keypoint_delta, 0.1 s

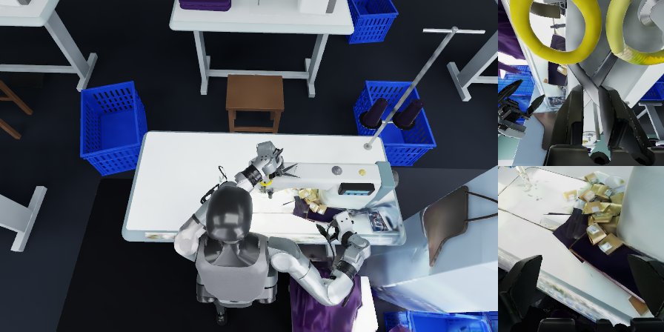R 321 1036 318, -39 59 71, 90 7 44, 82. L 130 904 459, 36 93 5, -3 -4 100, 14. Camera 1148, 2 88 47, 100 -2 0

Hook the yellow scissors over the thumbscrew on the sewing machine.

R500500500 L500503503499502485498501513
